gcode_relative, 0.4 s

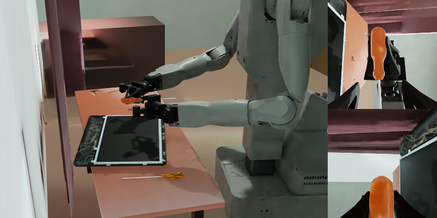R 661 46 162, 56 82 -9, 0 -11 -99, 29. L 590 107 170, 53 -84 -8, 0 -9 100, 52. Base. Camera 606 1826 877, -6 -92 -39, -100 6 0

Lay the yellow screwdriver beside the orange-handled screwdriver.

T1 G91 G1 X-0.2 Y0.6 Z0.7 A0.2 B0.0 C0.0 S0.0
T2 G91 G1 X1.5 Y-0.2 Z-2.3 A0.3 B0.0 C0.4 S53.4
